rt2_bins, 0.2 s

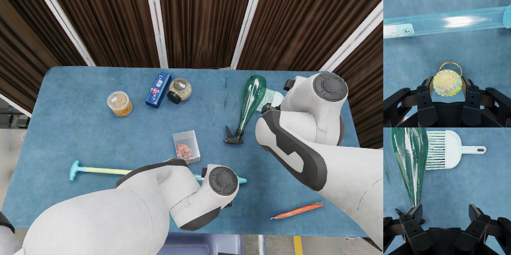R 583 -297 162, 20 -5 -98, -28 -96 0, 76. L 284 -83 42, -12 1 -99, -6 -100 0, 45. Camera 250 -14 865, 36 2 -93, 10 -100 1

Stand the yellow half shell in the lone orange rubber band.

0 128 128 128 128 128 128 26 128 128 127 128 128 128 239
